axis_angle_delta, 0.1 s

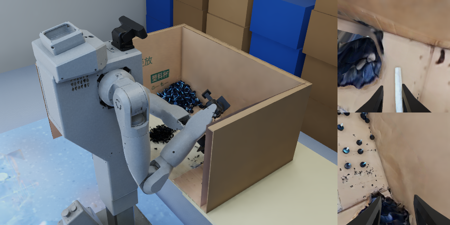R 541 -177 301, 73 47 -50, 66 -30 68, 40. L 424 -292 115, 39 -60 -70, -91 -36 -20, 23. Camera -571 -1246 1305, 49 67 -56, 81 -59 0

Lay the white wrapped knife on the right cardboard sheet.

done
